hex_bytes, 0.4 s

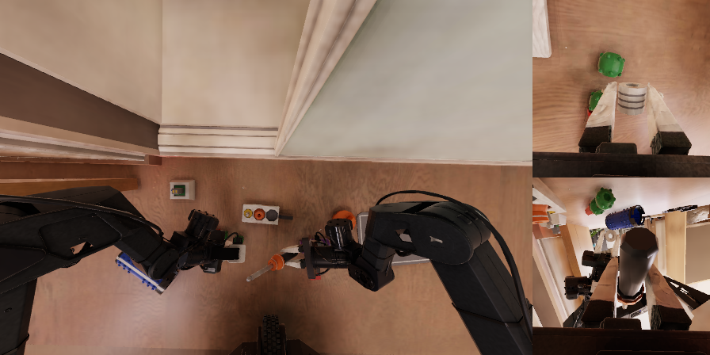R 60 485 -260, -91 36 -19, 14 -18 -97, 25. L -124 510 -252, 35 86 -37, -5 -38 -92, 26. Camera 605, 0 100 -3, 100 0 0

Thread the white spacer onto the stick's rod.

800800800800800800FFF8DB8B56B05DB79A532FFF
